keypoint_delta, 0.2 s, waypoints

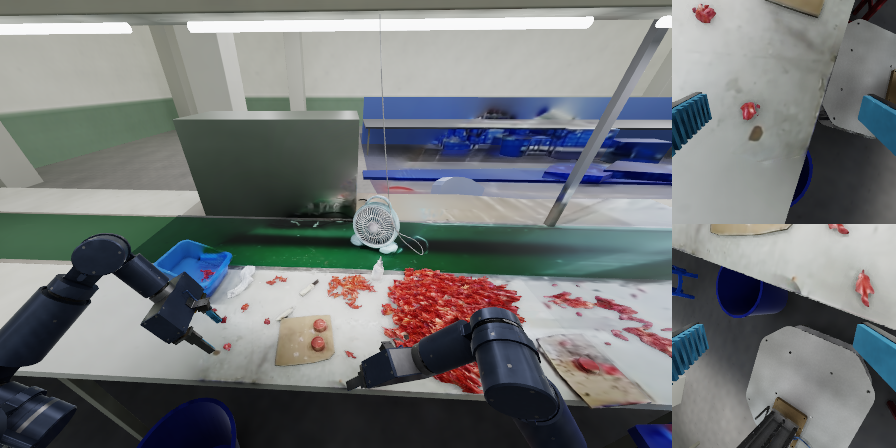R 72 558 241, -52 84 13, 83 47 31, 92. L -322 558 356, 47 88 -4, 26 -19 -95, 92. Base. Camera 669, 0 53 85, 100 0 0

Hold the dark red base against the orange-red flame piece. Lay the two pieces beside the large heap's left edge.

R500500500504503501496498498 L500500500499501504501499496 B510497500
